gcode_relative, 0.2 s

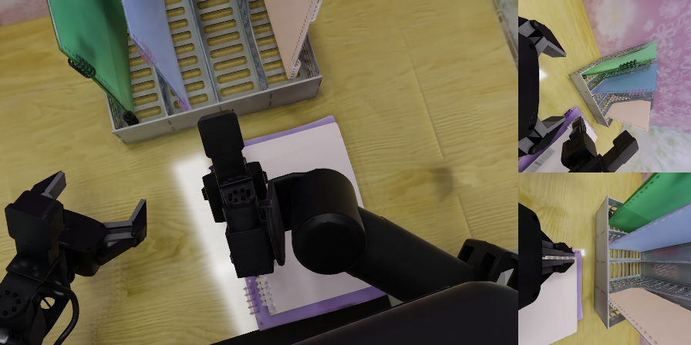R 332 21 69, 58 0 -82, -1 -100 -1, 7. L 332 182 157, 70 -48 -53, -57 -82 -1, 106. Camera 154 27 839, 20 -6 -98, -28 -96 0

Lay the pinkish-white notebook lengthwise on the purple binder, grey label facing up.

T1 G91 G1 X1.7 Y-0.3 Z-12.9 A-0.1 B0.5 C-0.2 S0.0
T2 G91 G1 X0.0 Y0.0 Z0.0 A0.0 B0.0 C0.0 S106.6
